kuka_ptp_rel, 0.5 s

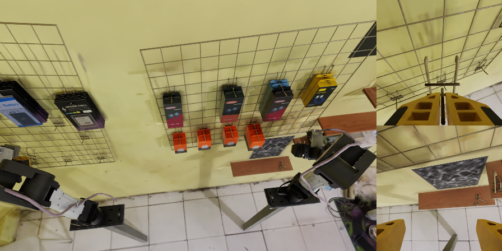R joints -55 77 20 -15 -37 -42, 203 -512 203, 64 15 -76, -4 -97 -23, 65. L joints 74 91 69 -68 54 96, 203 630 372, 78 -21 -59, -32 -94 -8, 4. Camera -192 29 1144, 52 -3 -85, -10 -99 -2

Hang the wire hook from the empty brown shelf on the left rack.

R: PTP_REL {A1 -6.97, A2 34.08, A3 7.44, A4 35.09, A5 -7.17, A6 -18.62}
R: GRIP(64.6)
L: PTP_REL {A1 3.37, A2 16.90, A3 18.18, A4 17.44, A5 4.97, A6 -18.07}
L: GRIP(0.0)
